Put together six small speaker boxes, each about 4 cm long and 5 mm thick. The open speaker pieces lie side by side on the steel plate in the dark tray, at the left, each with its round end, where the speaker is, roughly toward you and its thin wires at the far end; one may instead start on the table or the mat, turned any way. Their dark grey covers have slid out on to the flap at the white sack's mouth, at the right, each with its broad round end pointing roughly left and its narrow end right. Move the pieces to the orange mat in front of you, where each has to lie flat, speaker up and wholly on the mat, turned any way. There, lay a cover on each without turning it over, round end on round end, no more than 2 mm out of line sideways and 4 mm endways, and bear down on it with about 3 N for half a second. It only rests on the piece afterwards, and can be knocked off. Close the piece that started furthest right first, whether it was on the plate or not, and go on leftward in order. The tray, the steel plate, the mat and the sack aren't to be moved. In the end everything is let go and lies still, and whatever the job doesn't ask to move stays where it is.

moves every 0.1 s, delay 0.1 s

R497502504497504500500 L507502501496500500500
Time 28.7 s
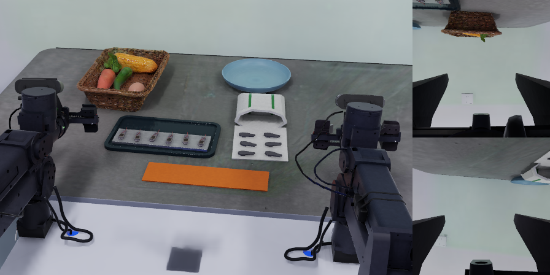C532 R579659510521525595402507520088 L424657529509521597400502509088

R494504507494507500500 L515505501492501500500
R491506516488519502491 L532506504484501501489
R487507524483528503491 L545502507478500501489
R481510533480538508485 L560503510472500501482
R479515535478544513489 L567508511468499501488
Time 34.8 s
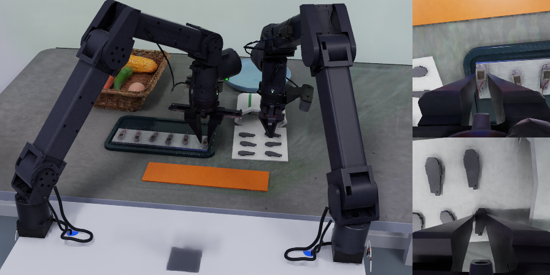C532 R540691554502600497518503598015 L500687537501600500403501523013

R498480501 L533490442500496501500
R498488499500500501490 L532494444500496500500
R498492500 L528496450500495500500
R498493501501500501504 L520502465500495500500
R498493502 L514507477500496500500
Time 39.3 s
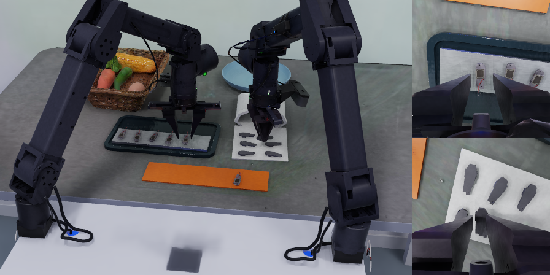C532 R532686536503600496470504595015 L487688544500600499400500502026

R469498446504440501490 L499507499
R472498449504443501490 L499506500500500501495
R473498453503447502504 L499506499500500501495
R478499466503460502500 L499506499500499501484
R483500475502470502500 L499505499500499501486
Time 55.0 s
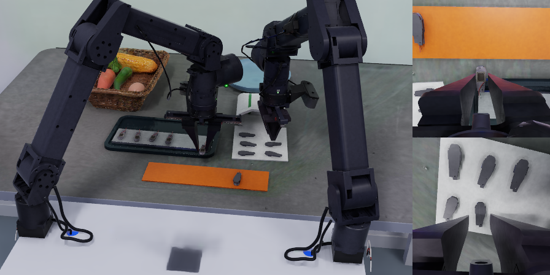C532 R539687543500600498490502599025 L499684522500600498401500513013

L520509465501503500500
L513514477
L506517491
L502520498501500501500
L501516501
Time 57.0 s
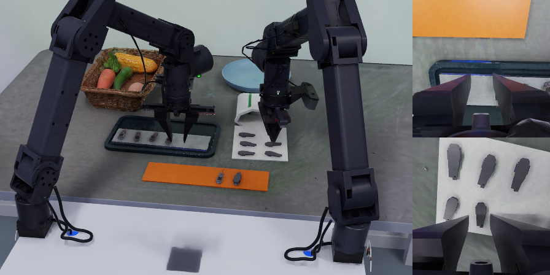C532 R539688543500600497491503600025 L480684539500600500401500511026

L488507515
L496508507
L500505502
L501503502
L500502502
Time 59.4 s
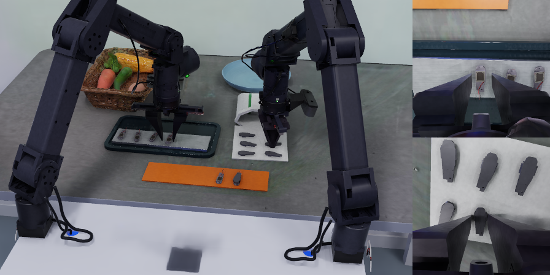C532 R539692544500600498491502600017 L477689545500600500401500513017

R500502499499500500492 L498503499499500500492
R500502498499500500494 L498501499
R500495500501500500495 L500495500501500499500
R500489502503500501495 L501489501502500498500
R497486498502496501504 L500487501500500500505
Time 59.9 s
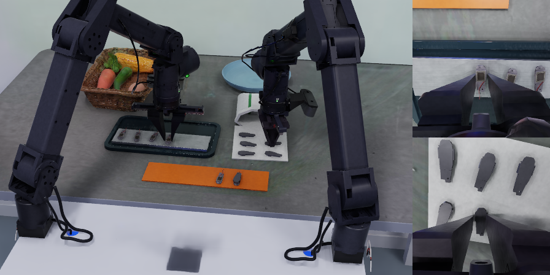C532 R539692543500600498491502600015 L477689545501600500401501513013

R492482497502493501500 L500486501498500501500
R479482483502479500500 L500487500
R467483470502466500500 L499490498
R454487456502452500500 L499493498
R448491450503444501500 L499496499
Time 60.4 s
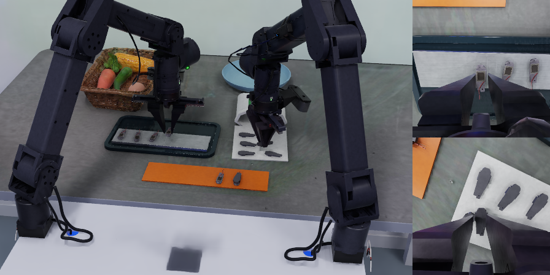C532 R529687531502600498455503589015 L477684545500600499401500513013

R446494449503441501500 L500496500
R446494451503442502500 L501496500
R456495462503453503500 L501496500
R465495472503464503500 L501497500
R479498487503480503500 L500498500
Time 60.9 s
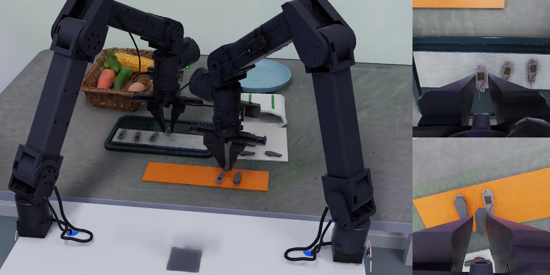C532 R509687507503600499404503529015 L477684545500600499401500513013

R488502497502490503500 L501498500
R493503503502496503500
R494502504502498503500
R496502504
R498502504500499501500
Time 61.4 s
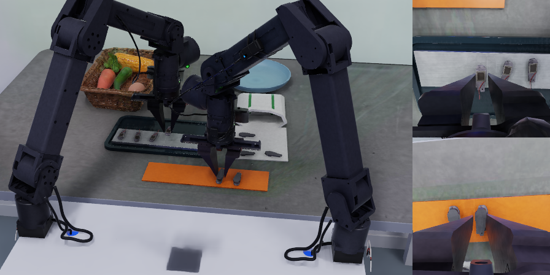C532 R508690506502600500402502522015 L477684545500600499401500513013

R497501504
R496498503
R495496503502500503500
R495495503502499503500
R495495503
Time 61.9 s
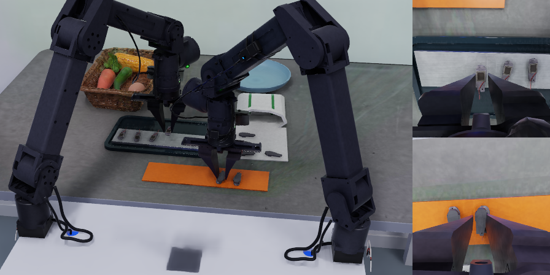C532 R509691506503600499402503522015 L477684545500600499401500513013

R495495503
R495496502
R497497502
R498498501
hold
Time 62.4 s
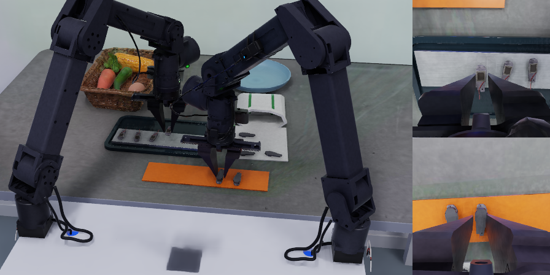C532 R508690507501600500402501521015 L477683545500600499401500513013

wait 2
R499501500
R500502500499501499500
R500502499
R501503499
R502504498
R502504498
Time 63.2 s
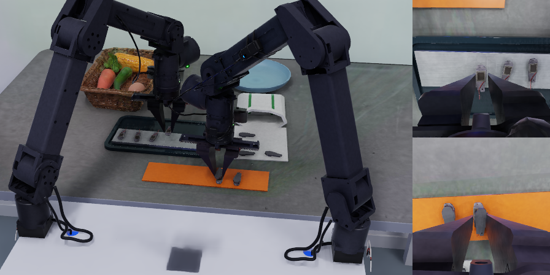C532 R507690507501600500402501521015 L477683545500600499401500513013

R503504497
R502505498498500498500
R502505498
R502504498
R502503498
R502503498
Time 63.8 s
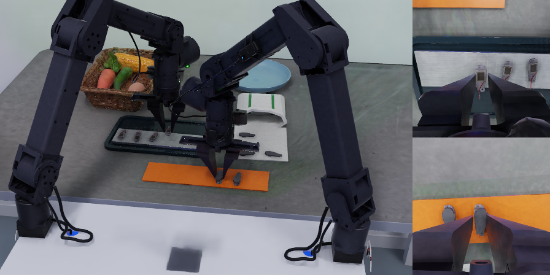C532 R507691507502600499402502521015 L477683545500600499401500513013

R502503498
R502502498
R501502499
R501502499
R501501499
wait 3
R499495501501501501500
R498489503503501503500
R498485505502501502500
R498483507
R499484511500500500500
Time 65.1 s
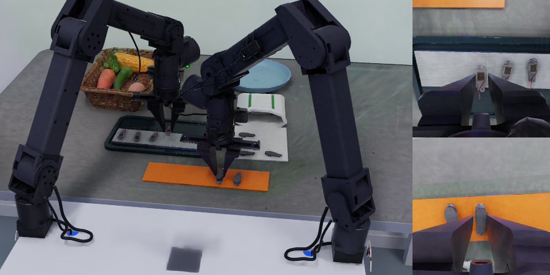C532 R507689508501600500402501521015 L477683545500600499401500513013

R501484515
R501489513499500499500
R501495510
R501497505
R499497503
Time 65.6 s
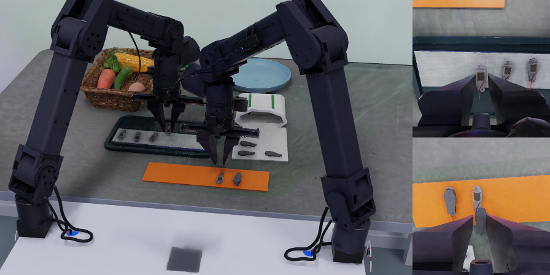C532 R508686512503600498403503522015 L477683545500600499401500513013

R499496503
R499496503
R499496503
R499496503
R499497502
R499498502
R500498501
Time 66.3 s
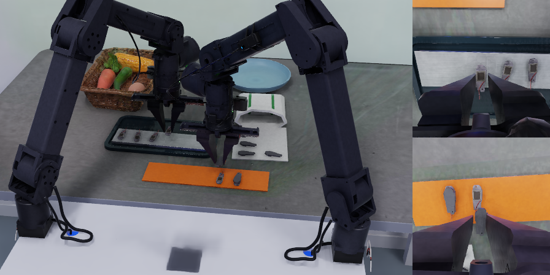C532 R507685512503600498402503522015 L477683545500600499401500513013

R500498501
hold
hold
hold
R499500494
R498500489502499501500
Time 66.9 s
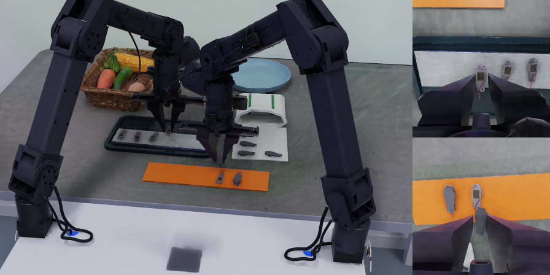C532 R508685512502600499402503522015 L477683545500600499401500513013

R496502484502499502500
R495504485503500503500
R496508491502501502500
R496510497
R497509501
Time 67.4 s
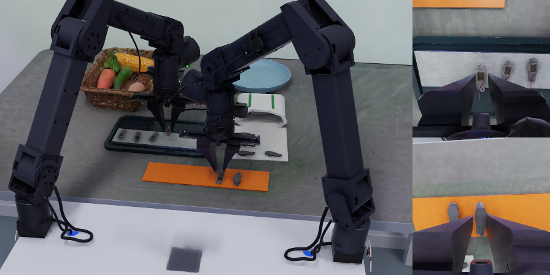C532 R507687506500600501402500520015 L477683545500600499401500513013

R498508501
R500508500
R502508501499501499500
R502506501
R500504501
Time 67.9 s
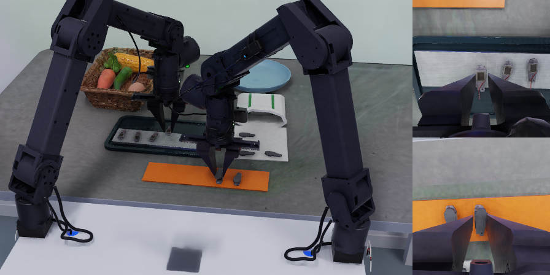C532 R507689506501600500402501520015 L477683545500600499401500513013

hold
hold
hold
hold
hold
hold
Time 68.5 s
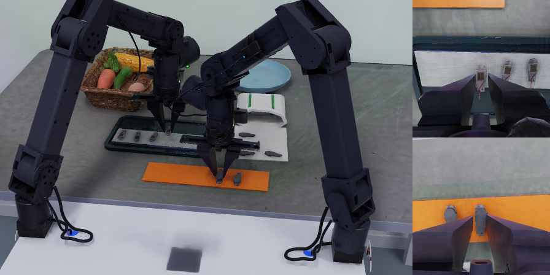C532 R507690506501600500402501521015 L477683545500600499401500513013

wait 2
R500501500
R501502499
R501502499500500499500
R502502499
R501502499
R501502499499500499500
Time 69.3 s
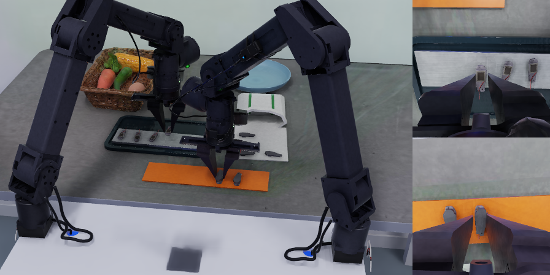C532 R507691506501600500402501521015 L477683545500600499401500513013

R501502499
R502502499
R502502498
R502502498499499499500
R501502499
R502502498
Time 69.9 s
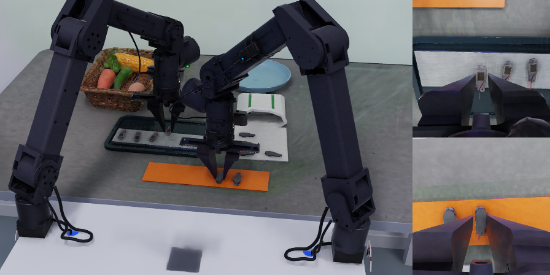C532 R508691506502600499402502521015 L477683545500600499401500513013

R502502498
R502502498
R502502498
R501502499
R501502499
R501501499
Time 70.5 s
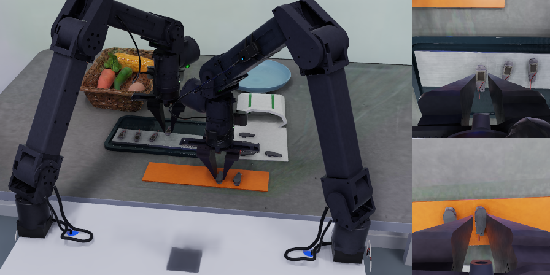C532 R508691506502600499402502520015 L477683545500600499401500513013

R501501499
R501501499
R501501499
R501501499
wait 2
R500497500500501500500
R499493501501501501500
R499494501
R499495502
R499496502
R499497502
R500498501
R500498501500501500500
R500499501
R500499501
R500500501
R501500500
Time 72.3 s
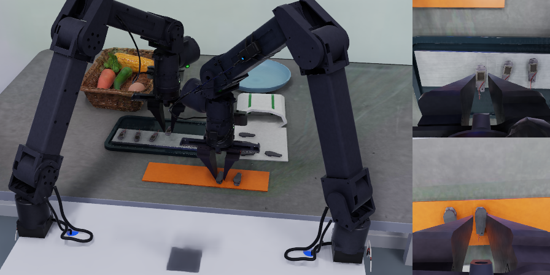C532 R508691506502600499402502520015 L477683545500600499401500513013

R501501500499501499500
hold
R501501500
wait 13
R500497501501501501500
R499494502
R500494502
R499495502
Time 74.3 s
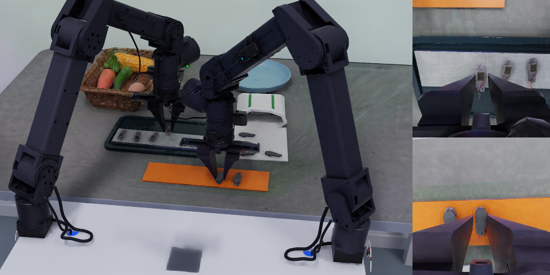C532 R508691506502600499402503520015 L477683545500600499401500513013

R499496502
R500497502
R500498502
R500498501
R500499501
R501499500
R501500500500501499500
hold
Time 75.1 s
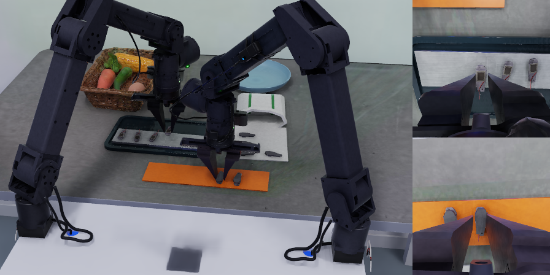C532 R508691506502600500402502520015 L477683545500600499401500513013

R501501501
R501501500
R501501500
R502501500
R502501500
R502501500
R502501500
R502501500
R502501500
R502501500
hold
R502501500
R502501500
R502501500
R502501500
R502501500
R502501500499501499514
R502501500499501499513
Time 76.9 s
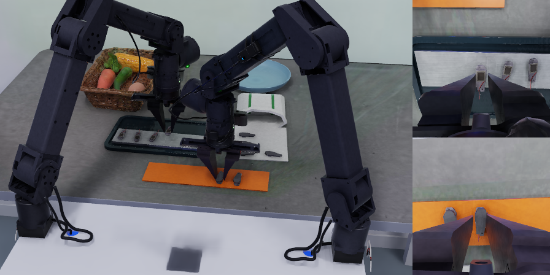C532 R508692506502600499402503520018 L477683545500600499401500513013

R501500500500501500509
R499498501
R498492503502501502500
R496486505503501503500
R500484507503506503500
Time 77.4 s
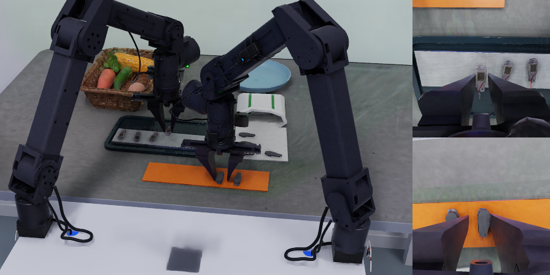C532 R508691506502600500402502521026 L477683545500600499401500513013

R505485509502511502500
R516488515500526500500
R525489521500538500500
R533492527500550500500 L503500494
R537495530499557499500 L506500489
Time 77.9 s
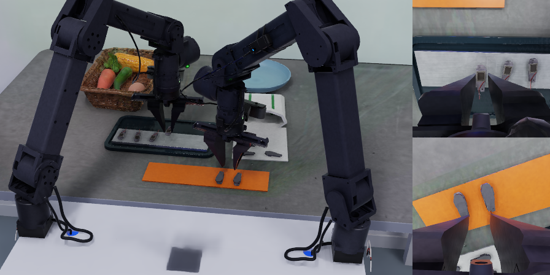C532 R516686514501600500420501560026 L477683545500600499401500513013

R538497532499561500500 L514500474
R539498531499562500500 L520501463500501500500
R537498528499559500500 L528501450500502500500
R534498526499555500500 L533501444501502500500
R525501519499542500500 L532503445
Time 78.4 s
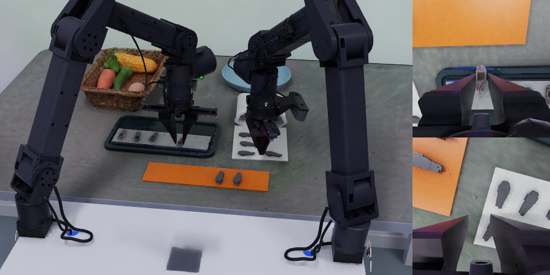C532 R534686529500600498502502600026 L488683526500600498402500518013

R519503513499531500500 L528505451501500500500
R508504506499517500500 L519510466
R503504503499508500500 L512514478
R499502501 L505518490
L500521498
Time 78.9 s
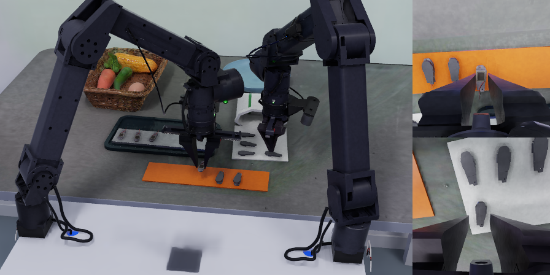C532 R538688533500600496529504596026 L498687509501600499402501518013

R499498501 L498517501
L499511502
L498506502501500501514
L497504501501500501514
L499498502501500500509
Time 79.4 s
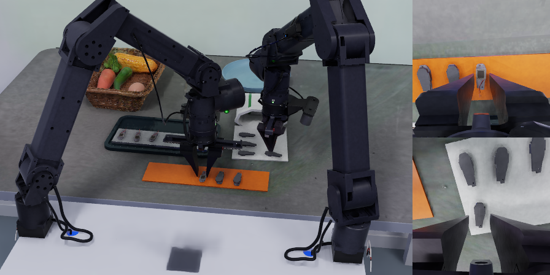C532 R538688533500600497530503595026 L498691509501600499402501518025

L501491503502500498500
L499486506
L496484508
L482487519501502501500
L470488530500503502500
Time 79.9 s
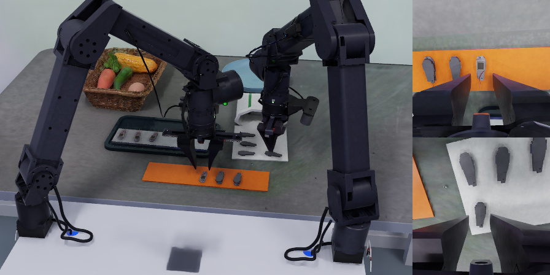C532 R538688533500600496530504595026 L497685512503600501402503518026

L456493547500504502500
L448498554499506503500
L447500556499507502500
L450501554499508502500
L462505541499507501500
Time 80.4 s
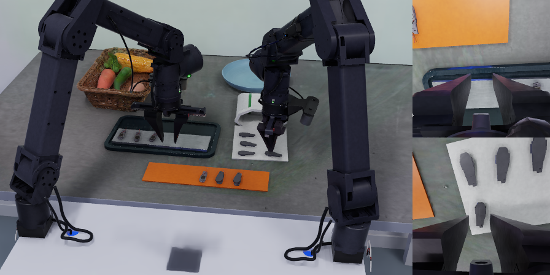C532 R538688533500600496530504595026 L474683538501600500402501521026

L472507529498506501500
L487508513499505501500
L495508505499503500500
L500506500
L500505499
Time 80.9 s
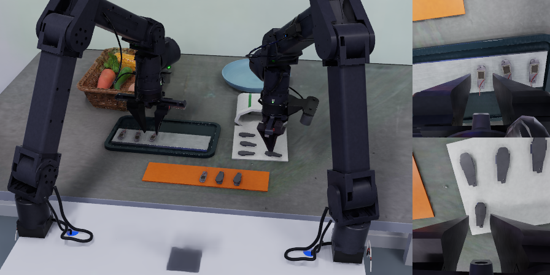C532 R538688533500600496530504595026 L467685545500600500403500526026

L500504499
L500504499
L500504499
L500503499
hold
